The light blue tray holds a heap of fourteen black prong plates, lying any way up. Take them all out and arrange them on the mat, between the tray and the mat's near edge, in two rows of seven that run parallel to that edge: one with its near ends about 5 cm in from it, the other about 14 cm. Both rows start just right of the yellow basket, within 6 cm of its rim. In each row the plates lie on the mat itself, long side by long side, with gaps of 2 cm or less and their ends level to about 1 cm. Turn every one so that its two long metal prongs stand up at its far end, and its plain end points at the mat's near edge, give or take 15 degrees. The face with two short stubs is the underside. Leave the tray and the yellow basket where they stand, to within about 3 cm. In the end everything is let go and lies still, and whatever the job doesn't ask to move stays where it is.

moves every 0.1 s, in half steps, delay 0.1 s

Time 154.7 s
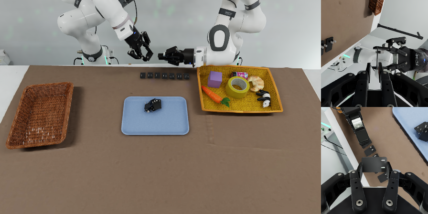C554 R490676451553585498453527416050e382588540 L504672448403518515479405476018e605579518

R494486500500496502490 L591490464493492464500
R486470500498494504490 L591494462495492462500
R482462500498494506490e501518534 L585496459495492464500
R510472490494488510490e528496504 L583494455495492466500
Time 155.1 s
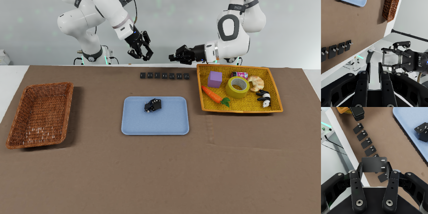C554 R490674451552585498453527416050e383588540 L518671444408537513461410479018e607582531

R538488481490484516490 L583494451495494464500
R556504477488480520490 L577492449495494466500
R574526473490478524490 L575488445495494468500
R587542466494476526490 L573488445495494468500
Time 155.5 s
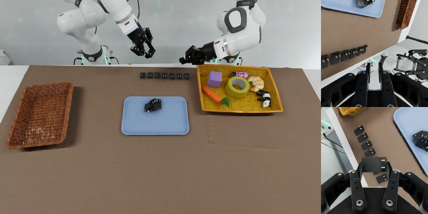C554 R494670449548588497458520412050e387587539 L530671439417554511445419480018e605584538

R595550460494476526490 L573488445495494468500
R599556456494476524490 L575488445495494466500
R603558458494476524490 L575488445495496466500
R601558462496478522490 L575486445495496466500
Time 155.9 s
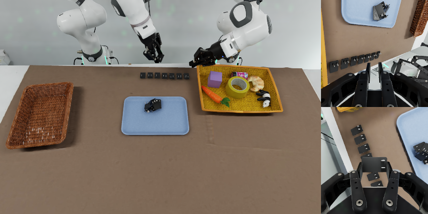C554 R505675445537593498467511406050e399581527 L542671432428569508431430482018e603585539

R603558466496478520490 L575486445497496468500
R603558468496478520490 L573488445497496468500
R601558470496478520490 L573488447497496468500
R601562472498476518490 L571490447497498468500
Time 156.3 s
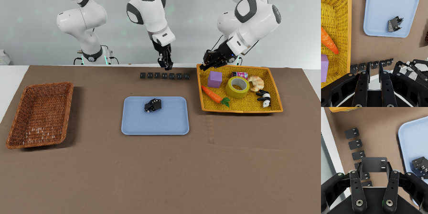C554 R517682440526597498476504403050e412578510 L554670425442581504420443483018e600585539

R602566474500476516490 L571492447499498466500
R600568476502476516490 L569494445499498466500
R594576480502476518490 L571494443499498466500
R590580486504476520490 L571496439499500466500
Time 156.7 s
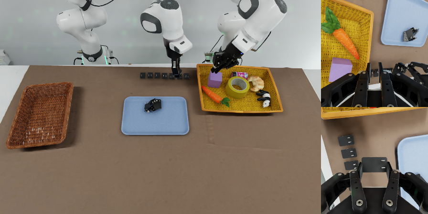C554 R528690436516599496488498401050e421580492 L567668419459591500410459483018e597585538

R586580492504478518490 L567498439501500470500
R570580499504480516490 L563500439500500472500
R552578503504484512490 L555502441500500476500
R536568505502488510490 L543504447502500480500
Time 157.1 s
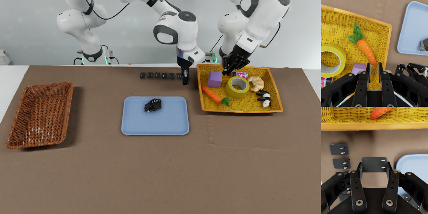C554 R537700433508600499499499400050e430587476 L578667414476597497404476483018e594585535

R524546508500492508490 L523506458502500490500
R518528510500496506490 L507506466
R514514512 L500508472
R512510510 L498508476
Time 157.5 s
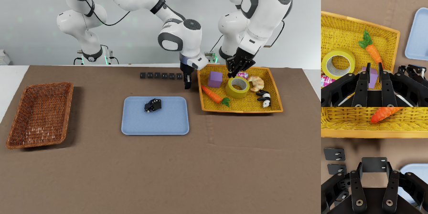C554 R539706432506600500502500400050e434591471 L583666411483598496403483482018e593584533

R510512512 L498508476
R510514512 L498508476
R510526512 L496508478
R508534506 L496508484
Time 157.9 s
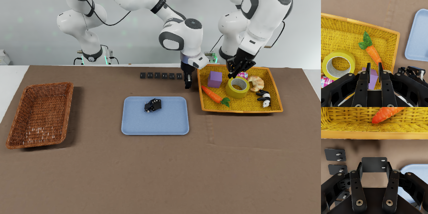C554 R540706433505600500502500400050e435591471 L583666409483599496403483482018e593584531

R506536502 L498506490
R506526496
R508522496
R510518496 L500496504
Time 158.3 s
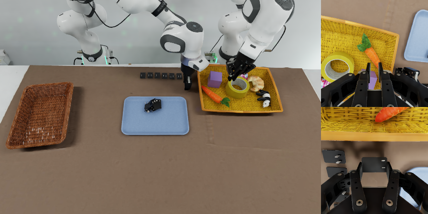C554 R540711434502600500502500400050e436593469 L582668407482598498403482482018e594582527

R510520498 L500496506
R510522498 L502496506
R510524498 L502498508
R510518498 L502498508
